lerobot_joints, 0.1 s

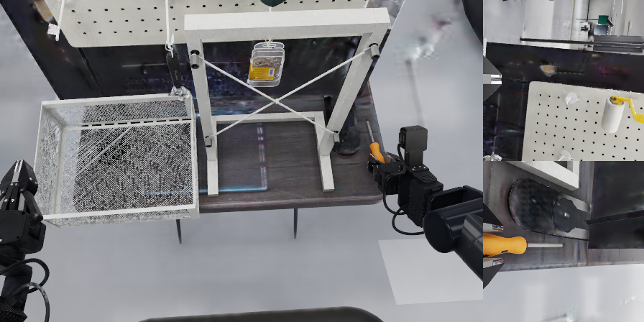R joints -20 -44 46 -70 -58 13 -10, 524 -340 33, 73 8 -68, 11 -99 0, 28. L joints 52 66 5 -134 48 -22 38, 389 325 340, 100 1 -9, 2 -100 9, 0. Camera 137 0 925, 41 -1 -91, -3 -100 0
{"right_j1.pos": -19.7, "right_j2.pos": -43.6, "right_j3.pos": 46.4, "right_j4.pos": -70.4, "right_j5.pos": -58.3, "right_j6.pos": 12.7, "right_j7.pos": -10.2, "right_grip.pos": 27, "left_j1.pos": 52.2, "left_j2.pos": 65.9, "left_j3.pos": 5.2, "left_j4.pos": -133.6, "left_j5.pos": 48.4, "left_j6.pos": -21.7, "left_j7.pos": 37.8, "left_grip.pos": 0}

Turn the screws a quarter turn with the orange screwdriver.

{"right_j1.pos": -20.4, "right_j2.pos": -42.2, "right_j3.pos": 46.7, "right_j4.pos": -67.8, "right_j5.pos": -57.5, "right_j6.pos": 11.9, "right_j7.pos": -9.0, "right_grip.pos": 0, "left_j1.pos": 52.2, "left_j2.pos": 65.9, "left_j3.pos": 5.2, "left_j4.pos": -133.6, "left_j5.pos": 48.4, "left_j6.pos": -21.7, "left_j7.pos": 37.8, "left_grip.pos": 0}
